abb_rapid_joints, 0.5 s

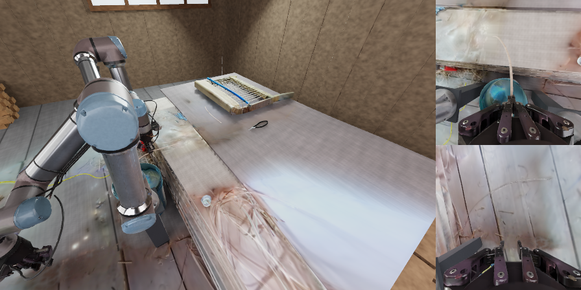R joints 264 -97 135 -126 -90 99, -360 -374 193, 3 0 -100, -97 25 -3, 32. L joints 0 -101 127 -108 -90 84, 130 -57 251, -1 14 -99, 11 -98 -14, 3. Camera 60 -872 919, 41 64 -65, 84 -54 0
T_ROB_R: MoveAbsJ [263.7,-97.2,135.2,-126.4,-89.7,98.5], vmax, fine, tool0;
T_ROB_R: g_MoveTo 32.3;
T_ROB_L: MoveAbsJ [-0.4,-100.7,126.6,-108.0,-90.0,83.9], vmax, fine, tool0;
T_ROB_L: g_MoveTo 3.0;

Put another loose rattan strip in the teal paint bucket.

T_ROB_R: g_MoveTo 31.9;
T_ROB_L: MoveAbsJ [-25.1,-109.7,137.6,-107.8,-89.9,66.9], vmax, fine, tool0;
T_ROB_L: g_MoveTo 0.0;
